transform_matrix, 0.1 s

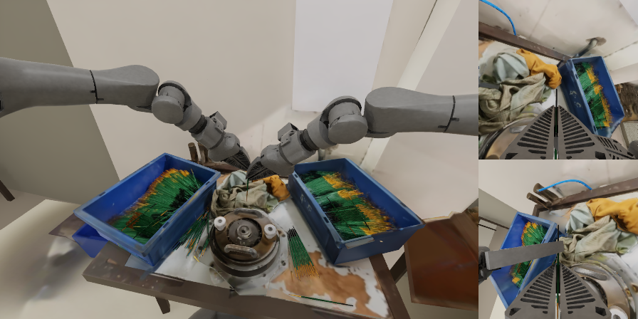R 400 -14 248, 39 54 -74, 8 -82 -56, 4. L 443 -11 256, 30 -59 -75, -20 -81 55, 3. Base. Camera -117 26 636, 85 -1 -53, 0 -100 2
right matrix: 0.918 0.077 0.389 0.400 -0.161 -0.825 0.542 -0.014 0.363 -0.560 -0.745 0.248; gripper: 0.004
left matrix: 0.932 -0.201 0.301 0.443 0.014 -0.810 -0.586 -0.011 0.362 0.551 -0.752 0.256; gripper: 0.003
base: 0.000 0.000 0.000

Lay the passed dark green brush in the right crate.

right matrix: 0.918 0.077 0.388 0.400 -0.160 -0.824 0.543 -0.014 0.362 -0.561 -0.745 0.248; gripper: 0.000
left matrix: 0.932 -0.198 0.303 0.443 0.018 -0.811 -0.585 -0.012 0.361 0.551 -0.752 0.257; gripper: 0.024
